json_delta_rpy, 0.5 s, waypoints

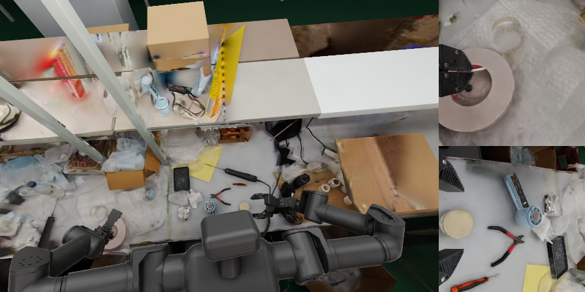R 237 -152 97, 12 71 -69, 98 -19 -2, 77. L 187 592 103, 26 34 -90, -43 -79 -43, 3. Camera 51 12 1289, 42 -2 -91, -9 -100 -2

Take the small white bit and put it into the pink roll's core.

{"right": {"position": {"x": -2.6, "y": -8.3, "z": -2.1}, "rotation": {"roll": -1.5, "pitch": -1.0, "yaw": 1.0}, "grip": 0.72}, "left": {"position": {"x": -7.0, "y": 10.3, "z": -6.4}, "rotation": {"roll": -0.1, "pitch": 0.3, "yaw": 0.1}, "grip": 0.00}}
